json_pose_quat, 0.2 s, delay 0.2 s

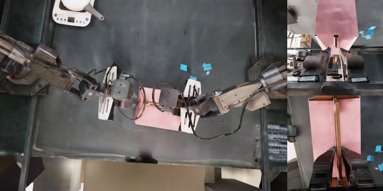R -137 -73 150, 4 42 -90, 99 -13 -1, 5. L -127 51 183, -8 -73 -68, 100 -10 -2, 17. Camera -259 20 928, 20 0 -98, 6 -100 1
{"right": {"position": [-0.137, -0.073, 0.150], "rotation": [0.149, -0.736, -0.641, -0.160], "gripper": 0.005}, "left": {"position": [-0.127, 0.051, 0.183], "rotation": [0.263, 0.675, 0.619, -0.303], "gripper": 0.017}}

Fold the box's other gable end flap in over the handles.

{"right": {"gripper": 0.000}, "left": {"position": [-0.125, 0.071, 0.182], "rotation": [0.262, 0.680, 0.616, -0.300], "gripper": 0.018}}
